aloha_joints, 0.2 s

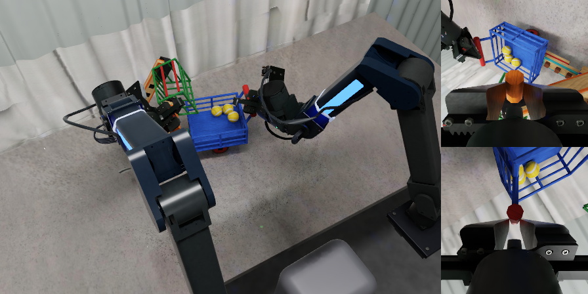R joints 26 117 52 36 28 45, 475 -110 176, 89 -7 -45, 30 84 45, 17. L joints -1 109 81 -35 43 -4, 436 128 257, 29 -68 -67, 24 73 -64, 22. Camera -169 354 1037, 51 -29 -81, -51 -86 -1
[-0.010, 1.901, 1.422, -0.614, 0.745, -0.070, 0.26, 0.461, 2.046, 0.913, 0.623, 0.488, 0.778, 0.20]

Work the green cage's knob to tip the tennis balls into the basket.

[0.065, 1.947, 1.545, -0.773, 0.780, 0.044, 0.00, 0.473, 2.037, 0.925, 0.599, 0.513, 0.759, 0.00]
